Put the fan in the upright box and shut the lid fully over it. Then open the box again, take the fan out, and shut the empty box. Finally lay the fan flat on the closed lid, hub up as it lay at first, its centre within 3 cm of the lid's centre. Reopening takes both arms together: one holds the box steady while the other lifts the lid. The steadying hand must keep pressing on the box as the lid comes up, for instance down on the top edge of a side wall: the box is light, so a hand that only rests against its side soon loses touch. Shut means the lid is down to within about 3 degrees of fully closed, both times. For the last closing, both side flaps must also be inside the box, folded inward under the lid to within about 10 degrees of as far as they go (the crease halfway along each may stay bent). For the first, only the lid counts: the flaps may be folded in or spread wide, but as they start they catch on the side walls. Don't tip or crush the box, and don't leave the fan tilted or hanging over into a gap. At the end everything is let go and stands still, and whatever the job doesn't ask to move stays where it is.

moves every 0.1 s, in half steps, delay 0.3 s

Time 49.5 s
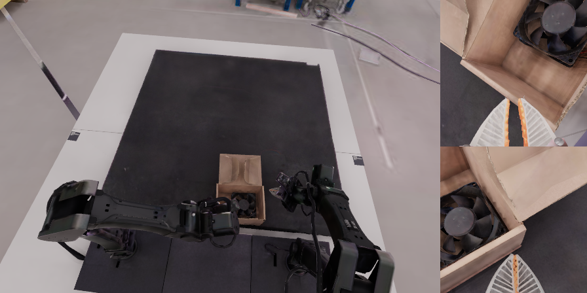C558 R550697324438568538553500585000 L502693311527578557550539423008

R529382481521506530500 L523466508461428469506
R517414488516506521500 L525466508461430469505
R497444488507500515500 L525468508461430469500
R483470485499494510500 L529466510461430469500
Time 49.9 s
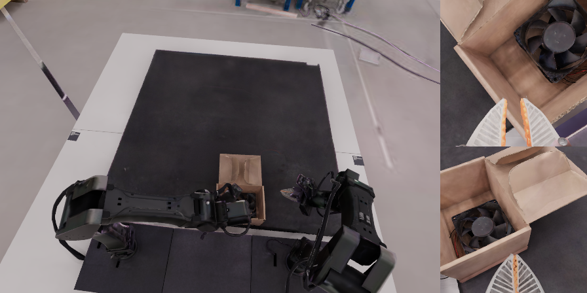C558 R557684319427555541550501587000 L506692311519586547578516439012

R485478487497496508500 L533466513461432469500
R489480491497496506500 L540470519469440471505
R491482493496498504500 L540476525478448474505
R494484495496498504500 L540500519486466483500
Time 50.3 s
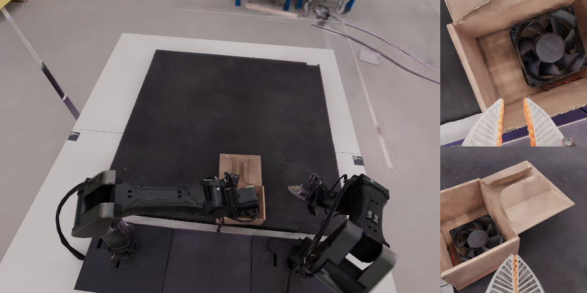C558 R559677319426548546552498585000 L510690312515593533594496467015

R495490494 L540520517495480490500
R496494496 L533538515500490496500
R498498496 L536544519504494496500
L536546521506496495500
